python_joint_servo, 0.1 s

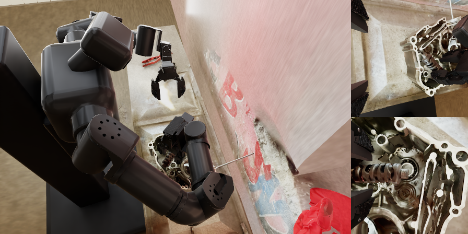R joints -60 -41 91 -116 -137 50 -73, 214 -87 72, -8 3 -100, 62 -78 -8, 52. L joints -12 61 -27 -138 -1 43 -75, 289 148 174, -9 -49 -87, -99 17 0, 82. Camera 96 -525 1048, 18 54 -82, 95 -32 0
right.servo_j([-1.049, -0.718, 1.588, -2.021, -2.394, 0.877, -1.270])
right.gripper.move(0.052)
left.servo_j([-0.211, 1.069, -0.479, -2.409, -0.013, 0.752, -1.303])
left.gripper.move(0.082)

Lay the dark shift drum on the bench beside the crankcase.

right.servo_j([-1.038, -0.712, 1.594, -2.008, -2.373, 0.876, -1.256])
right.gripper.move(0.051)
